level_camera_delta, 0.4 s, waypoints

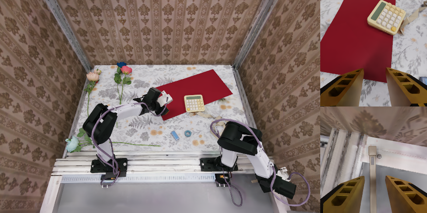R 537 926 98, 50 86 11, 21 0 -98, 40. L 15 864 506, 55 75 37, 54 2 -84, 40. Camera 948, -1 86 51, 100 2 0

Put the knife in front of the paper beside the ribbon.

R497507501500502502499 L499500499499500500501
